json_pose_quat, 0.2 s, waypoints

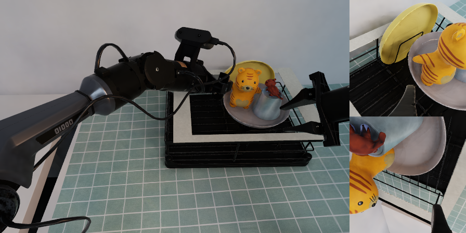R 323 -204 222, 38 52 -76, -90 1 -44, 43. L 419 -47 258, 55 -64 -54, -69 -71 14, 73. Camera 19 34 577, 67 3 -74, 0 -100 -4
{"right": {"position": [0.323, -0.204, 0.222], "rotation": [0.343, -0.702, 0.623, 0.032], "gripper": 0.043}, "left": {"position": [0.419, -0.047, 0.258], "rotation": [0.236, 0.826, -0.295, 0.418], "gripper": 0.073}}

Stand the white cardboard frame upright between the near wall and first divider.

{"right": {"position": [0.328, -0.184, 0.212], "rotation": [0.334, -0.702, 0.627, 0.048], "gripper": 0.044}, "left": {"position": [0.409, -0.007, 0.248], "rotation": [0.240, 0.826, -0.289, 0.421], "gripper": 0.074}}
